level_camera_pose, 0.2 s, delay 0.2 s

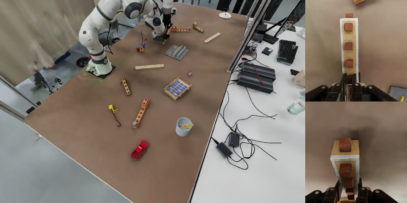R 119 819 1411, 25 77 59, -92 1 39, 32. L 130 751 1436, 0 100 1, 92 0 -39, 14. Camera 850, -1 82 58, 100 1 0
R530705603525577559408501539032 L533688609500600501592500461014

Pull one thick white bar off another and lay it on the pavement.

R527709601524578558408500539000 L532685609500600500592500461000
